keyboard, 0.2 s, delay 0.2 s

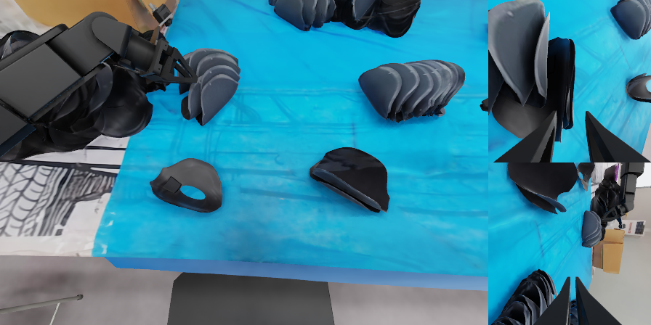R 423 270 272, -88 45 17, -43 -89 13, 6. L -125 332 416, 73 66 16, 62 -54 -57, 31. Base. Camera 451, 0 86 50, 100 0 0

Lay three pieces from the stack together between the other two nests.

L> f3
